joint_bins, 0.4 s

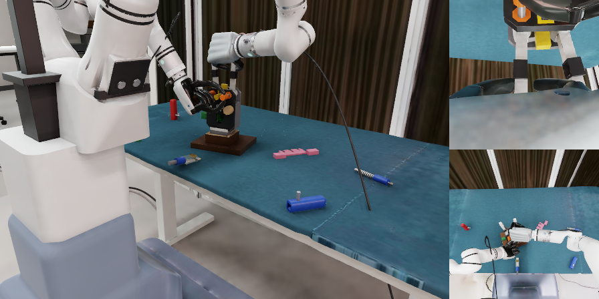R joints 86 -78 -20 -68 -96 73 -41, 469 27 245, 67 27 -69, -31 95 7, 21, tips -9 99 118, -26 116 147, -24 69 86, -40 74 73, -55 78 62. L joints -50 -88 -57 -101 -67 53 -8, 416 10 172, 71 -70 0, -2 -2 -100, 15, tips -13 98 115, 3 115 148, 10 72 83, 28 75 80, 45 79 71. Camera -314 -648 377, 70 63 -35, 67 -74 0

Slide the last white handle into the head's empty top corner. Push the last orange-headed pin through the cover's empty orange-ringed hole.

128 128 128 128 128 128 128 68 128 128 128 128 128 128 128 128 128 128 128 128 128 128 128 130 127 129 119 137 131 118 0 128 128 128 128 128 128 128 128 128 128 128 128 128 128 128
